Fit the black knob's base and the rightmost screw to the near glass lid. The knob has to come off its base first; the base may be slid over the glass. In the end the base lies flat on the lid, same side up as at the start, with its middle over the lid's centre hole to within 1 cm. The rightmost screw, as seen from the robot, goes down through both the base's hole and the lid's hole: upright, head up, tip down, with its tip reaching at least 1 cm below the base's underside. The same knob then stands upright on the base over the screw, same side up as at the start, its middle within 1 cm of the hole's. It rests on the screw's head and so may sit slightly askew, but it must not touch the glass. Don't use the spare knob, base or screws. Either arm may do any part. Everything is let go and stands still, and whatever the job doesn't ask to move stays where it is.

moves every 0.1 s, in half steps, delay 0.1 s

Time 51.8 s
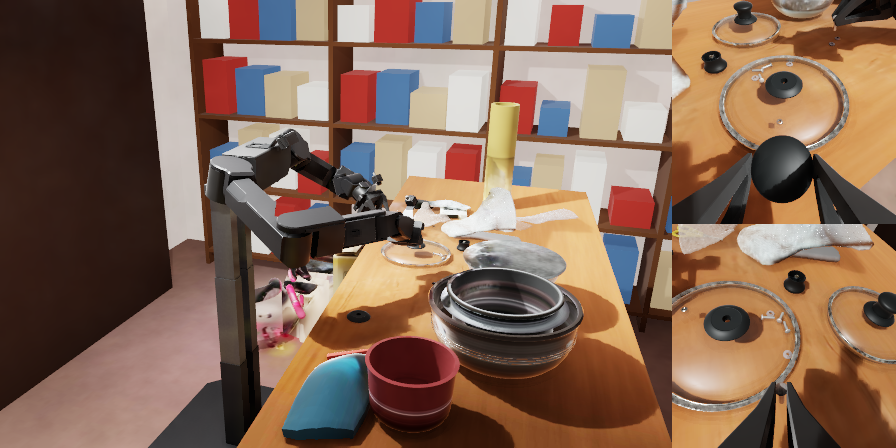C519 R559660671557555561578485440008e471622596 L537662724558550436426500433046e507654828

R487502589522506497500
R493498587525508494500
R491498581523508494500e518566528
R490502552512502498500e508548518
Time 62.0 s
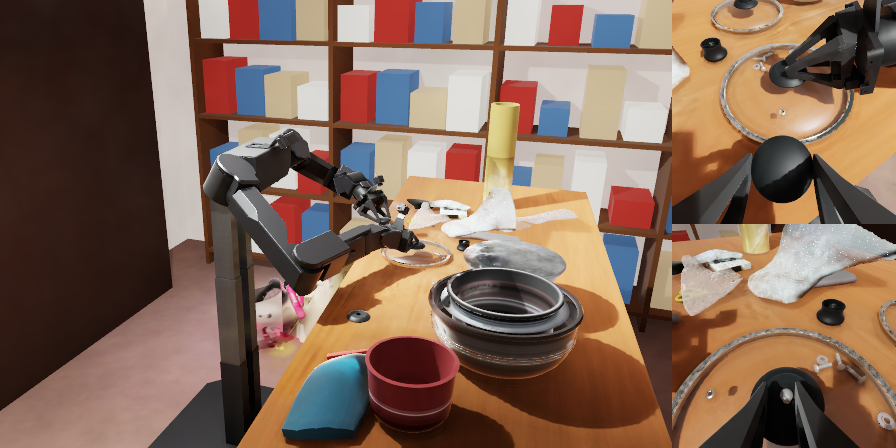C519 R558671699570535563567501425023e477647608 L537663725556558440427500432046e509653827

R470450460502500493506 L499488492506502504500
R469446464504498492500 L503492495506502504500
R461444465504498492500 L501498496510502509500
R461442452502500493500 L506492494509500508500e521496480
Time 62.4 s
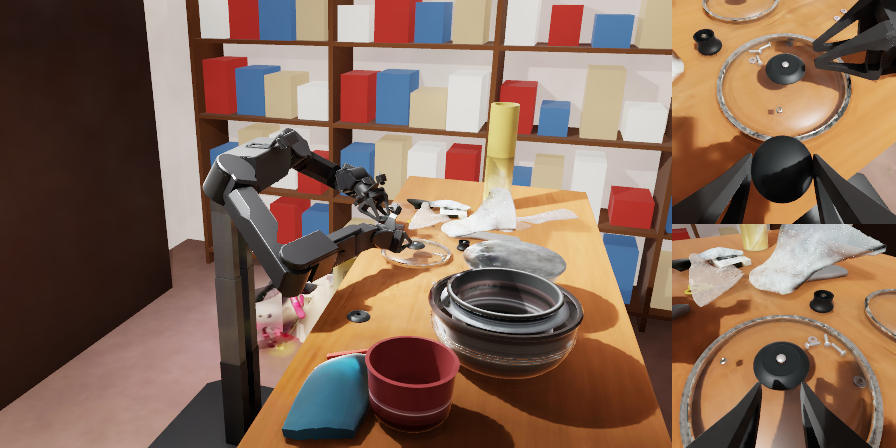C519 R550667690570535562566501425030e468644599 L536662724550566444425500433046e514651823

R459444453502500493500 L521494480506498504500e526502470
R454442456502498493500e439484462 L532496468
R457444460502498493500e440486465 L536496469503498501500
R456448456504500494500 L541500465
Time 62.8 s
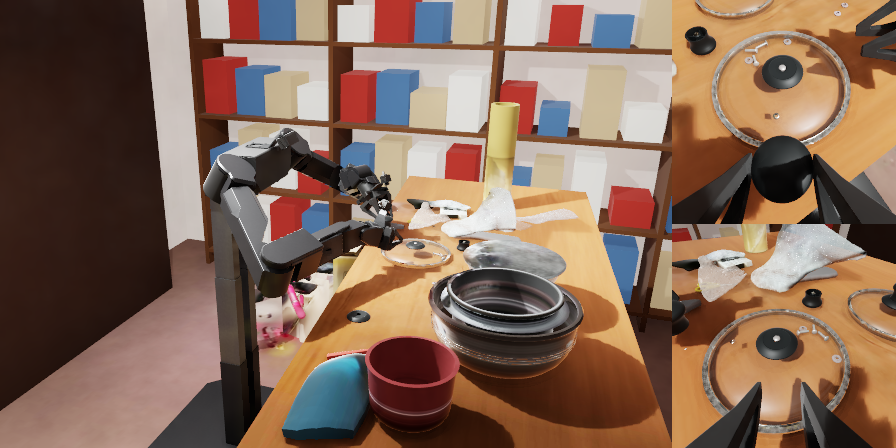C519 R542661680571535562566501425030e457640592 L539662720548569446426499433046e518651817

R451452455503498495500 L552500455
R456452456502498493500 L551502456e533490459
R475462477502500493500 L552504455e533486459
R491472497502498493500 L552502453
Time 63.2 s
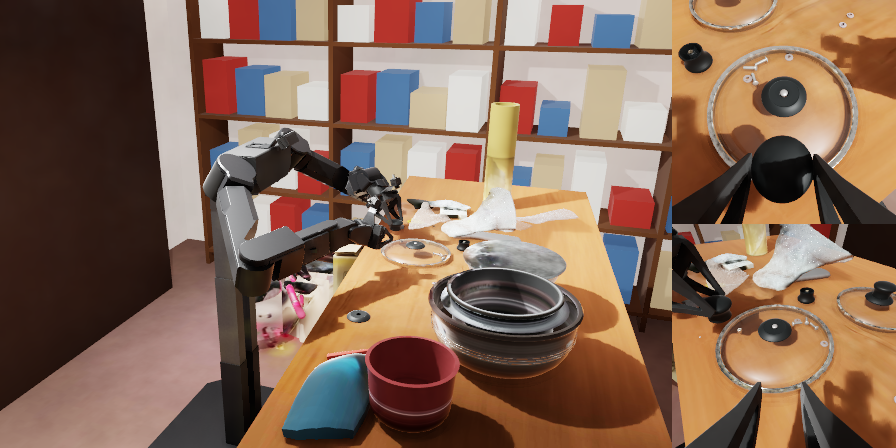C519 R535658672570535562566501425030e448637587 L546662713548569446426500433046e523652810

R494476508503496495500 L546504455
R499478504 L541508465
R499476503 L535506471
R499476503 L532504475
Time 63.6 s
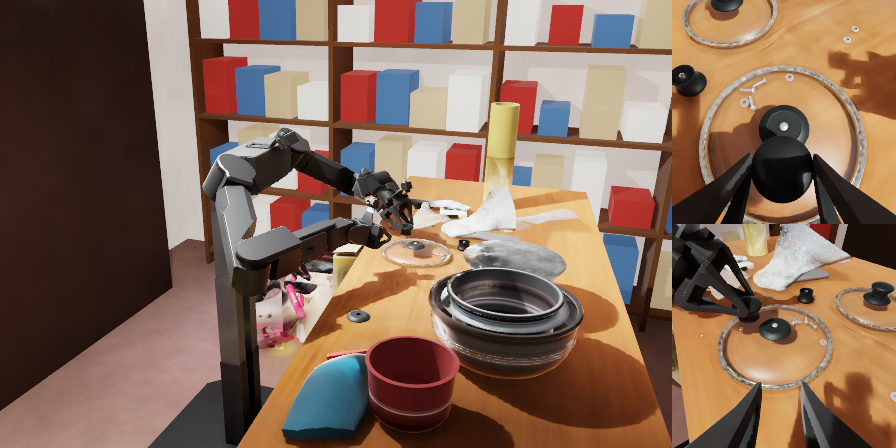C519 R534657672570535562566501425030e447636586 L554662705548569446426500433046e527651803

R499482503 L524502477e515486482
R501486502 L520504485e513486487
R500492500 L519502487
R500494500 L517504488
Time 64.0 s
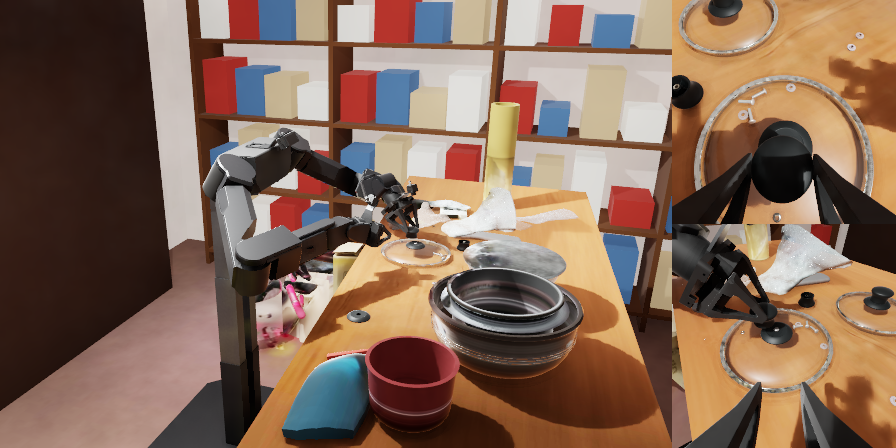C519 R534655672570534563566501425030e447636586 L557663701548569447426500433046e529650800

R500496500 L514502485
R501496497 L514502487
L514502487
L511500490
